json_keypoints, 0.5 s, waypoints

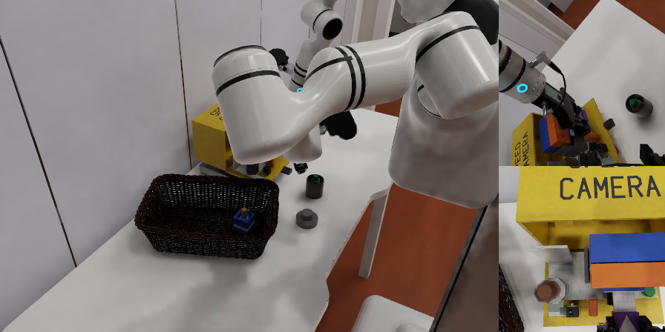R 365 -88 126, 23 -1 -97, -3 -100 1, 29. L 278 47 191, 32 -68 -66, -67 33 -67, 56. Camera -50 783 731, 42 -70 -58, -86 -51 0
{"right": {"points": [336.8, -86.4, 242.7, 365.5, -63.1, 125.8, 364.1, -112.5, 126.1]}, "left": {"points": [238.8, 128.7, 269.3, 252.4, 59.4, 165.0, 303.1, 34.4, 216.0]}}

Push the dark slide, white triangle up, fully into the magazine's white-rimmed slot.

{"right": {"points": [346.1, -87.3, 243.0, 375.5, -77.8, 126.6, 374.9, -97.8, 126.6]}, "left": {"points": [239.1, 128.9, 269.1, 252.3, 59.5, 165.0, 303.0, 34.5, 215.9]}}
